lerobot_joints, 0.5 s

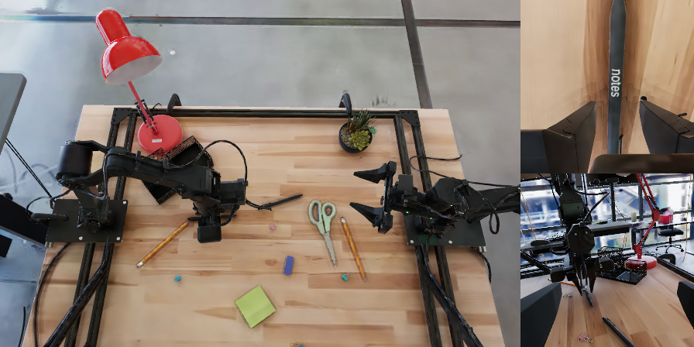R joints 8 1 2 2 21 4, 30 -221 203, 23 97 3, 97 -23 -9, 80. L joints 4 104 62 -47 -1 -3, 20 151 22, 1 0 -100, -99 -10 -1, 28. Camera -304 7 1029, 41 0 -91, 1 -100 0
{"right_j1.pos": 8.1, "right_j2.pos": 0.8, "right_j3.pos": 1.6, "right_j4.pos": 1.7, "right_j5.pos": 21.3, "right_j6.pos": 4.4, "right_grip.pos": 100, "left_j1.pos": 3.7, "left_j2.pos": 104.4, "left_j3.pos": 62.2, "left_j4.pos": -47.4, "left_j5.pos": -0.5, "left_j6.pos": -2.5, "left_grip.pos": 35}

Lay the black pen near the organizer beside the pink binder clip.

{"right_j1.pos": 8.1, "right_j2.pos": 0.8, "right_j3.pos": 1.6, "right_j4.pos": 1.7, "right_j5.pos": 21.3, "right_j6.pos": 4.4, "right_grip.pos": 100, "left_j1.pos": 3.7, "left_j2.pos": 105.5, "left_j3.pos": 61.1, "left_j4.pos": -45.4, "left_j5.pos": -0.5, "left_j6.pos": -2.3, "left_grip.pos": 34}
